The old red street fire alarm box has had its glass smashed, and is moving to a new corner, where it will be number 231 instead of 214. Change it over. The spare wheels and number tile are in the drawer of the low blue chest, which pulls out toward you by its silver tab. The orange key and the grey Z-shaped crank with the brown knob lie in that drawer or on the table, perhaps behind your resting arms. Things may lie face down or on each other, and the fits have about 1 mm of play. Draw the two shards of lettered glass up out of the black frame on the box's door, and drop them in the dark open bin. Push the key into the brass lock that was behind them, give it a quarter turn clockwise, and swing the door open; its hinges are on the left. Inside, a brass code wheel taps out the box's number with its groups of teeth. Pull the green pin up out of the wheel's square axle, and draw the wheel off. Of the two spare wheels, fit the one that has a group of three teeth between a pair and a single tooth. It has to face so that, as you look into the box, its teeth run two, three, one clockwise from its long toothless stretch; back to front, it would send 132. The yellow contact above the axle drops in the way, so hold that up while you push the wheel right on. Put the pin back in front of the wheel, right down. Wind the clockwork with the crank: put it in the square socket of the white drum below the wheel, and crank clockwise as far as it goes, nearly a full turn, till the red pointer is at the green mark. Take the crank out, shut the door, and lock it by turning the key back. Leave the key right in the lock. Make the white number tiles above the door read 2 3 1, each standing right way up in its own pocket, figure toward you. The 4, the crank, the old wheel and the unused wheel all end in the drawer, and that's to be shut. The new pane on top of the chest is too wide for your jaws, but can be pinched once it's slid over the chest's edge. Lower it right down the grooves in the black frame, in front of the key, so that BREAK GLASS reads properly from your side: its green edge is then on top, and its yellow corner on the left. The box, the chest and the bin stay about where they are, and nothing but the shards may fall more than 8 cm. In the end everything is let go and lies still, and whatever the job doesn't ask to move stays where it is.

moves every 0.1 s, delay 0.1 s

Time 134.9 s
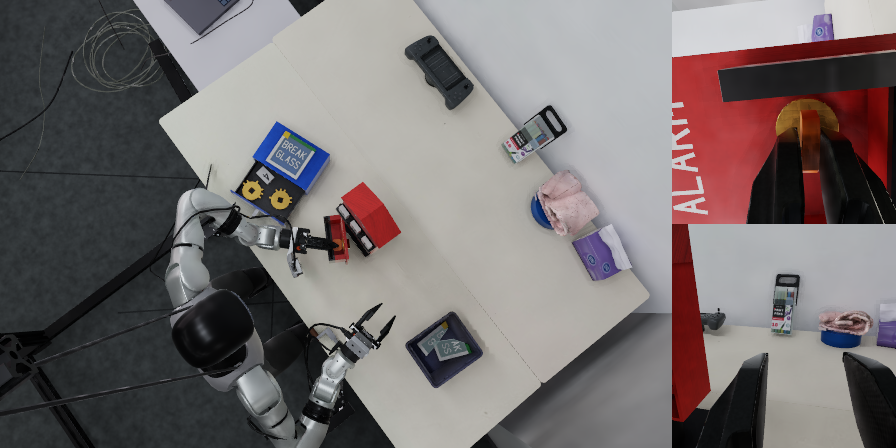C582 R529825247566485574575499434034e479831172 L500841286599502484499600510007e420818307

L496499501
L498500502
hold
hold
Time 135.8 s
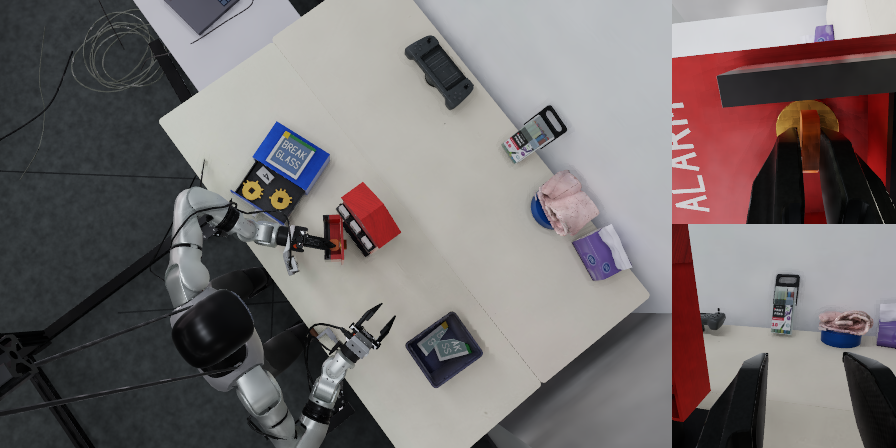C582 R529825247566485574575499434034e480831172 L499841286598501481501600510007e419817307

R484498519501484500466 L500499501500499500521
R479498526501479500481 L500500501500499500515
R478499526502478501500 L500501502
R477500527501478501500 L500501502
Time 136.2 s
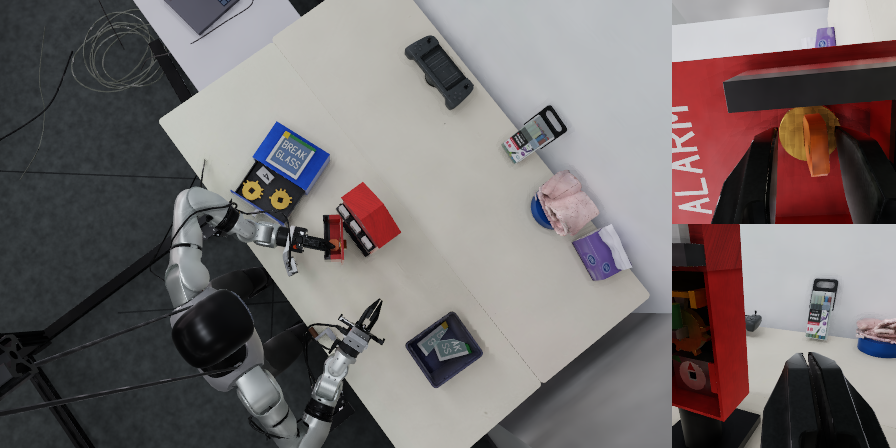C582 R523823255547484587588500452000e482831174 L499841285598501480501600509027e419817307

R477500526501478501500 L500502501
R477501526501478501500 L495502502
R477501526501478502500 L490501503
R477501526501479502500 L486501502
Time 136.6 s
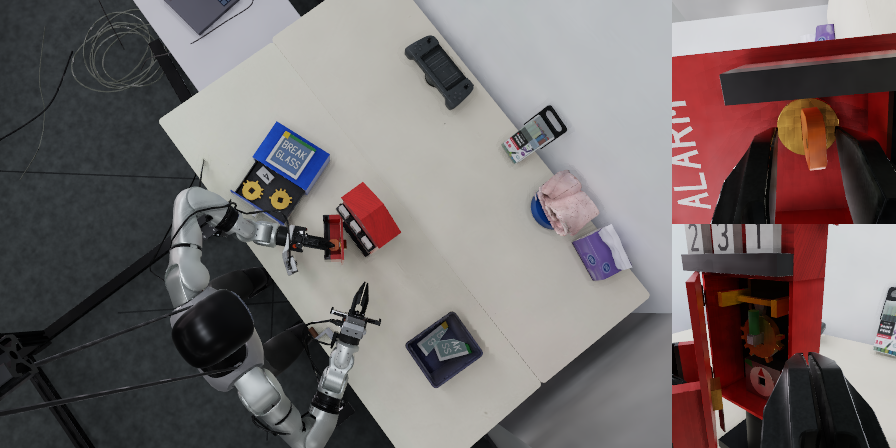C582 R514822265522482596597500478000e486832179 L498841287598501482500600510027e417816308

R478502526501479502500 L485500500
R486503516500486502500 L485500499
R494504507500494502500 L485500499
R499503501 L484500509496500501500
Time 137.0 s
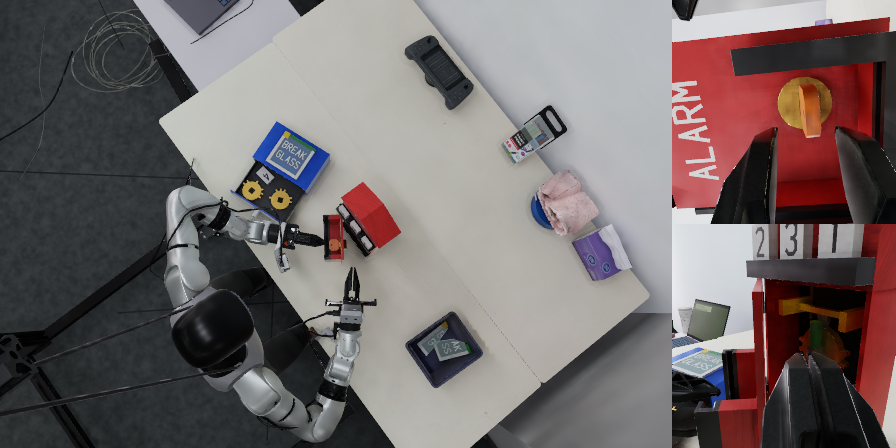C582 R509822271504481598600501496000e490833183 L493841288598501482501599510027e413814308

L482500518493498503500
L480501527490497504500
L479501532488496504500
L484500526490497503500
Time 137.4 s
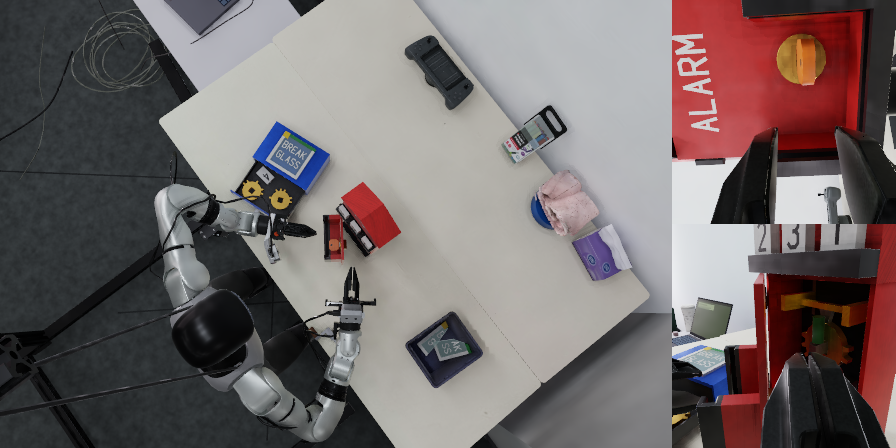C582 R509823271504481598600501496000e489833183 L485841297599503486497600502027e408809307

L484500527490496503500
L482500530489495503500
L480500533489495504500
L480500533489495504500
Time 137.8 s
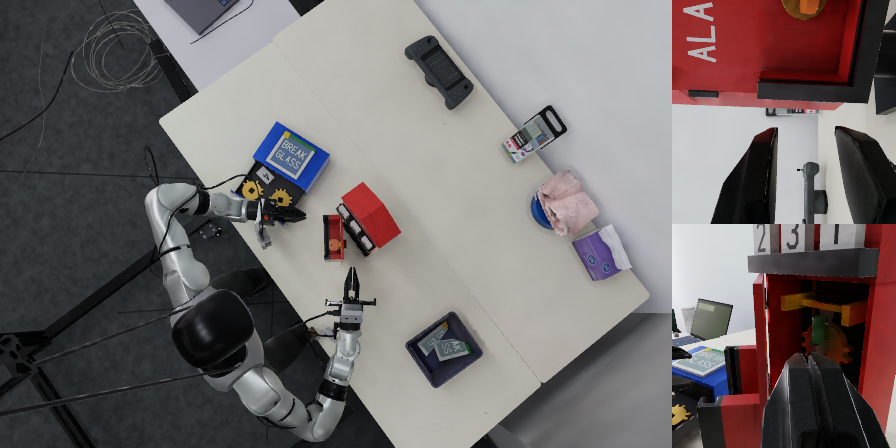C582 R509823271504481598600502496000e489833183 L479841307599506490493599490027e404805307

L478500535488495504500
L479500534489494504500
L479501532489494504500
L481502529491495504500
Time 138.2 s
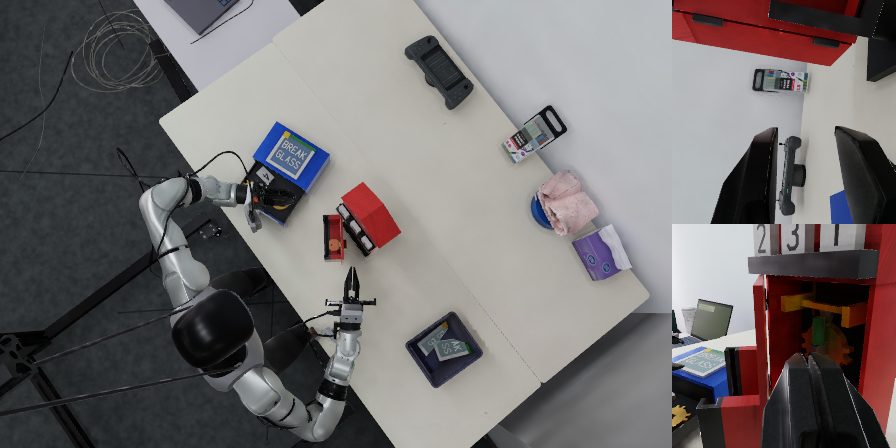C582 R509823271504481598600502496000e489833184 L473840317599509494490597478027e403803306

L483502526492496504500
L486502522494496503500
L491502514495497502500
L492502512496497501500
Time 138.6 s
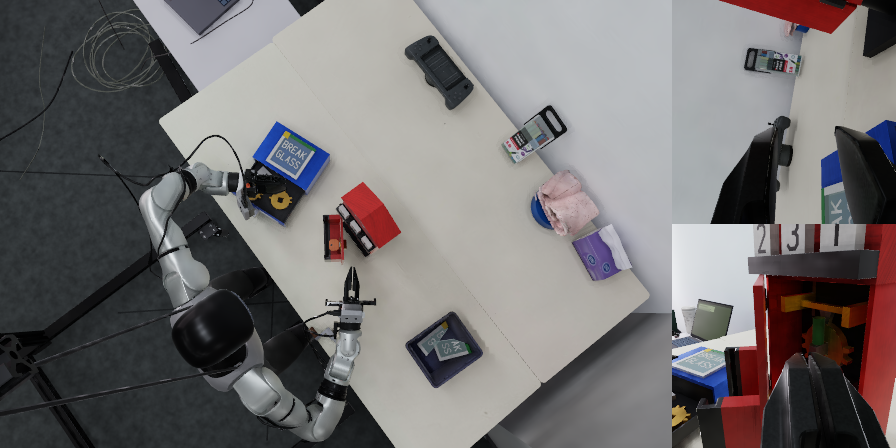C582 R509823271504481598600502496000e489833184 L468840324599511496488595470027e403804306

L492502512497497502500
L492502512497497502500
L492501512497497502500
L493501511497497501500
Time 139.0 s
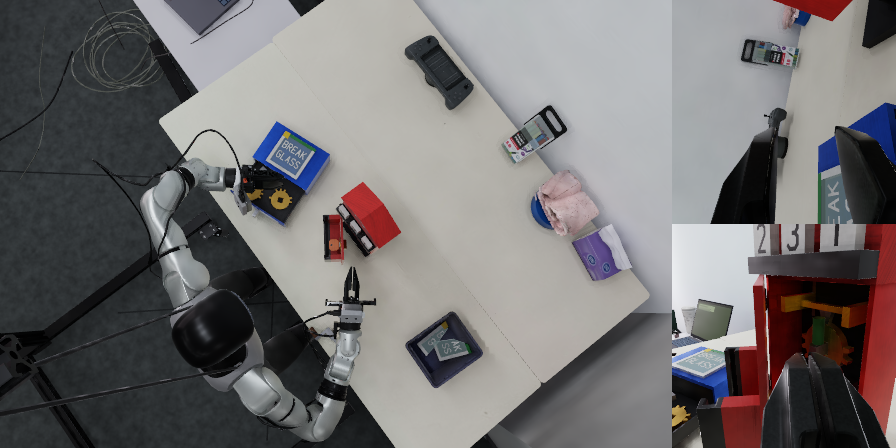C582 R509823271504481598600502496000e489833184 L467840327599512497487594467027e403804306

L493501511497497501500
L493502510497498502500
L494502508498498502500
L496502506
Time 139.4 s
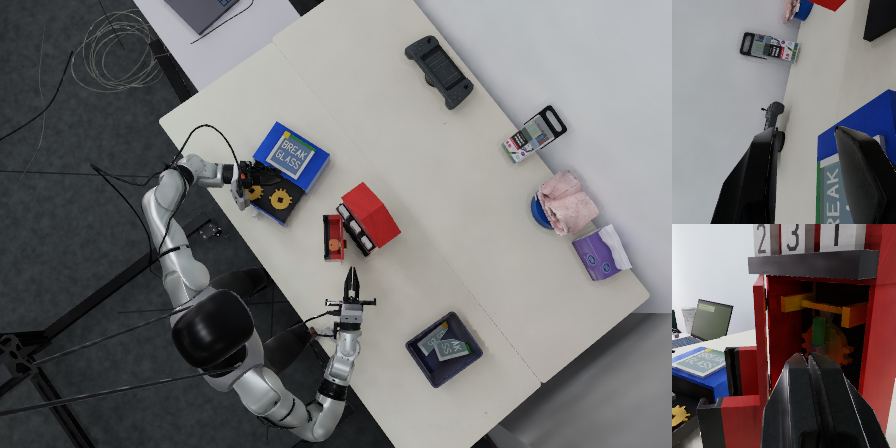C582 R509823271504481598600502496000e489833184 L465841329599514498486592464027e404805306

L497501504
L497501504
L497501504
L497501504
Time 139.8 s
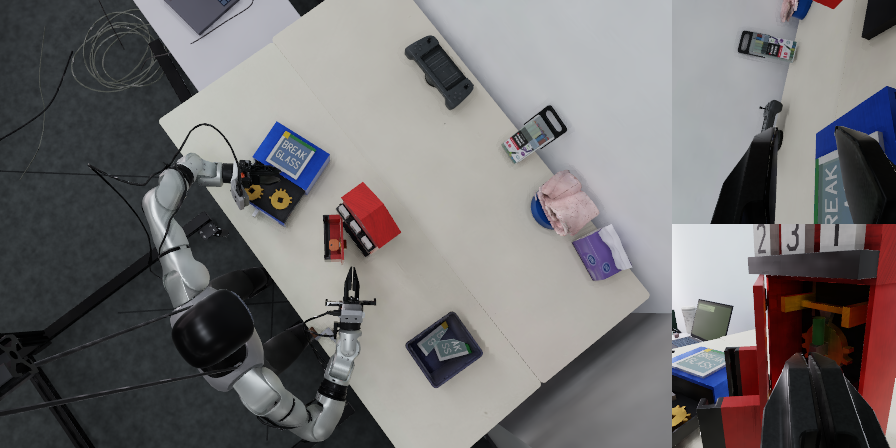C582 R509823271504481598600502496000e489833184 L465841330599514498486592464027e404805306

L498501503
L499501501
hold
hold
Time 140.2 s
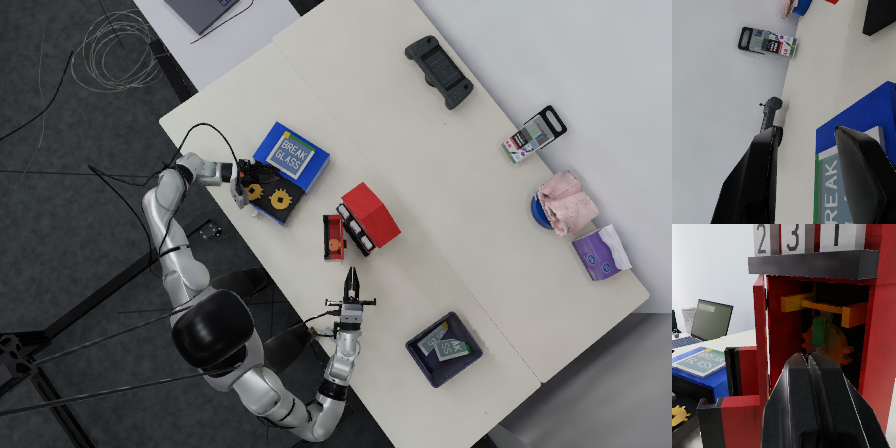C582 R509823271504481598600502496000e490833184 L465841330599514499486592464027e404805306

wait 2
R500499505
R500498509
R500499512
R501501512498499500500
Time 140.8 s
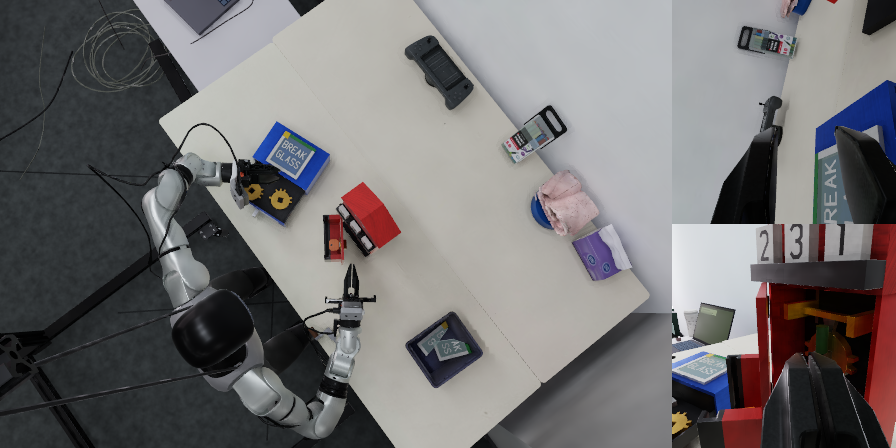C582 R509821274503479598600502497000e491834186 L465841330599514499486592464027e404805306

R501501512
R502501512
R501501512
R501500512499500500500
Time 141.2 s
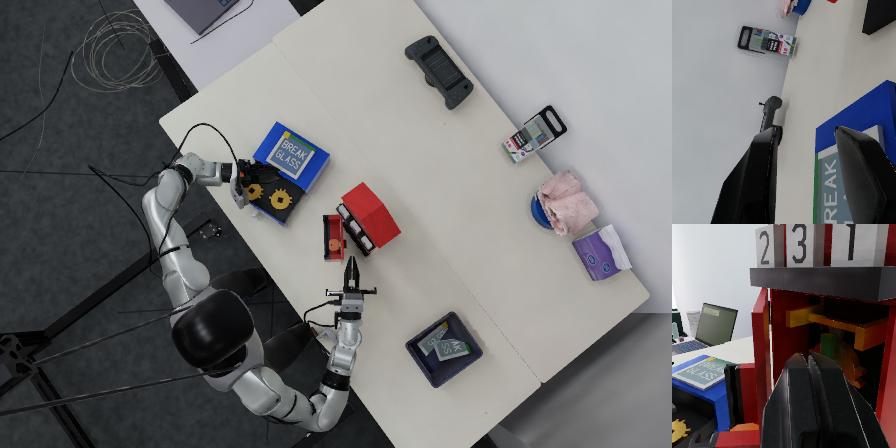C582 R509820279502480598600502498000e492834190 L465841330599514499486592464027e404805306

R494501508
R488502503
R475501501
R465500502500501498500
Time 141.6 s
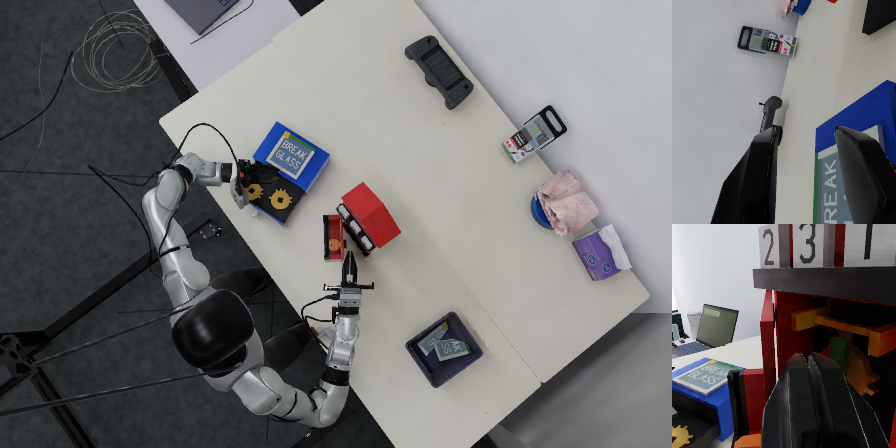C582 R506820280503480598600504497000e492835191 L465841330599514499486592464027e404805306

R459502506
R460504510
R464504513
R467504515499501498500
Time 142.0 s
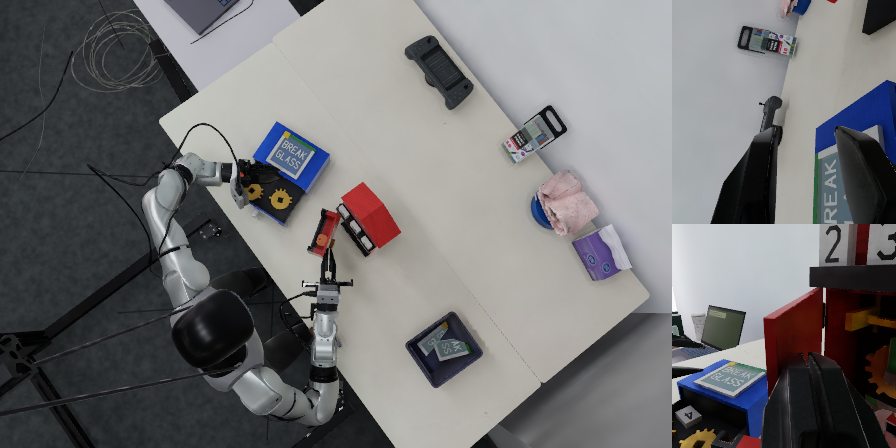C582 R493821283504479598600503497000e489839194 L465841330599514499486592464027e404805306

R470502518
R472502520
R475502523498501498500
R478503525
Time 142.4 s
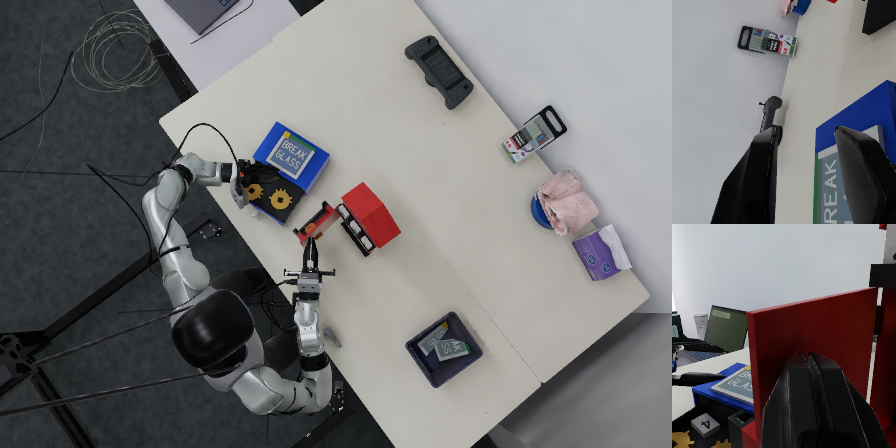C582 R483820290504479598600503496000e487842202 L465841330599514499486592464027e404805306

R482504528498503498500
R486505529498504499500
R490505530498505498500
R493505531498505498500e485502531
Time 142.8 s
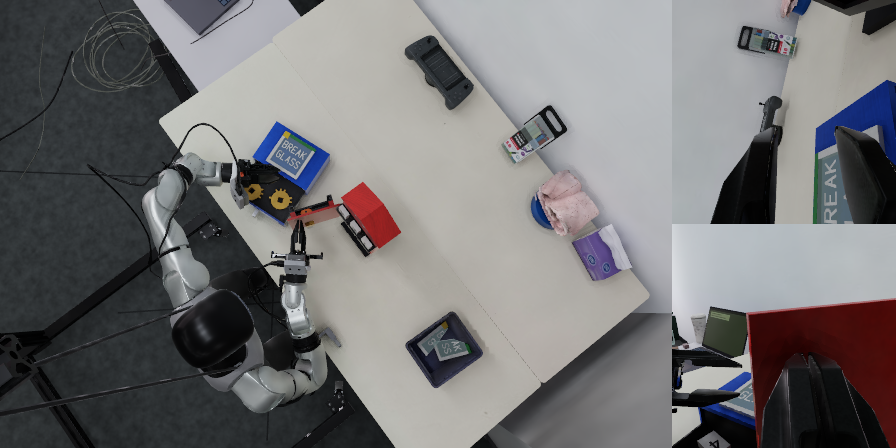C582 R478820301508480598600503493000e484844214 L465841330599514499486592464027e404805306

R498504530499505498500e486500529
R501503527499505498500
R503502520499505497500
R503500516500504498500
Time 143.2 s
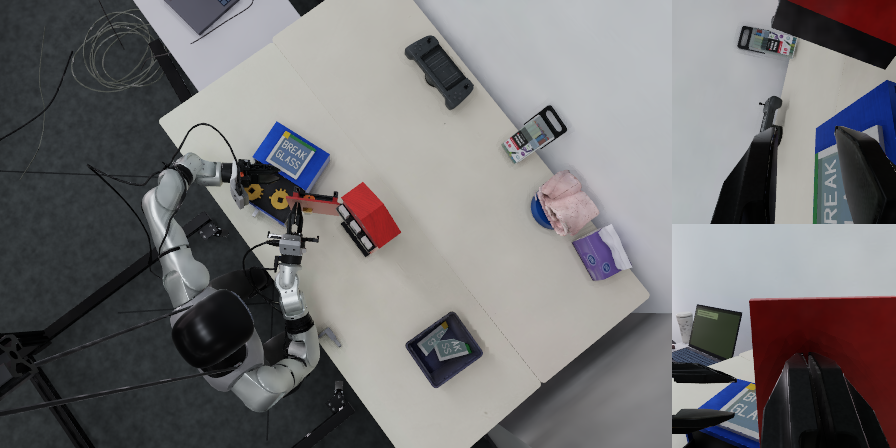C582 R477822311512482597599502488000e481843223 L465841330599514499486592464027e404805306

R503499513501504498500
R503498512501503499500
R501498508
R501498506501502499500
